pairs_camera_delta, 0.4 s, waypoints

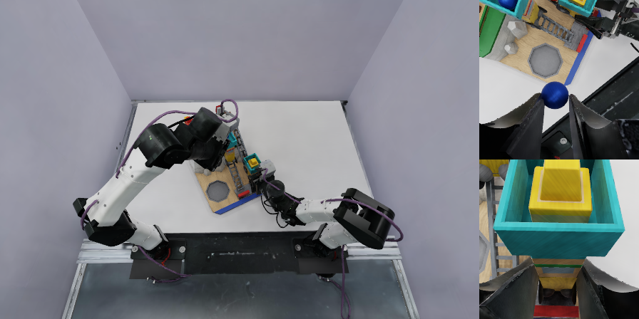R 61 63 960, -45 -64 62, 89 -39 24, 31. L -71 -2 719, 39 -3 92, 78 53 -32, 27. Camera 950, 1 -51 -86

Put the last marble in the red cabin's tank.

R: rotation rx=+0.0 ry=+0.0 rz=+0.0 grip=-14 | L: position x=+20 y=-68 z=+58 rotation rx=+3.4 ry=-6.8 rz=-14.0 grip=-14
